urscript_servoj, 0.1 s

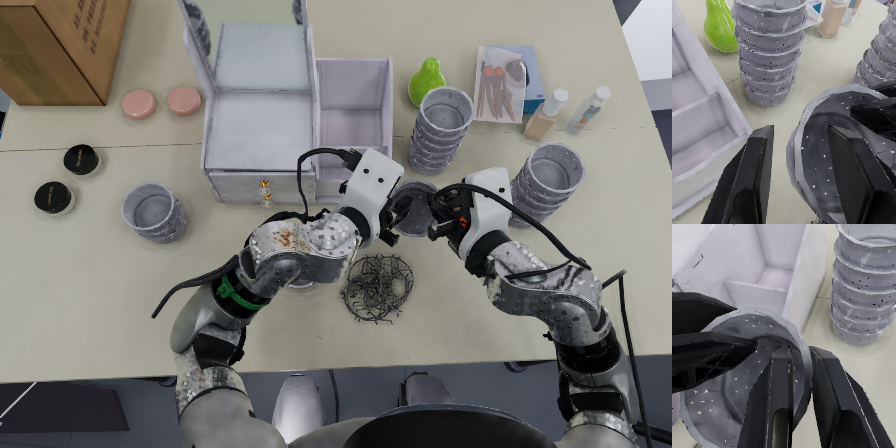R joints -32 -32 8 -30 83 59 -40, 333 -59 140, 79 43 -44, 40 -90 -17, 10. L joints -50 34 -25 -20 -83 60 36, 339 -10 139, 67 -57 -47, -60 -79 10, 30. Camera 70 62 694, 37 2 -93, 5 -100 0
servoj([-0.5538, -0.5508, 0.1333, -0.5300, 1.4510, 1.0372, -0.6912]) # right
rq_move(224) # right
servoj([-0.8648, 0.5853, -0.4354, -0.3472, -1.4485, 1.0433, 0.6369]) # left
rq_move(160) # left

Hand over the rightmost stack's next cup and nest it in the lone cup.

rq_move(255) # right
servoj([-0.8662, 0.5848, -0.4356, -0.3470, -1.4482, 1.0433, 0.6367]) # left
rq_move(171) # left
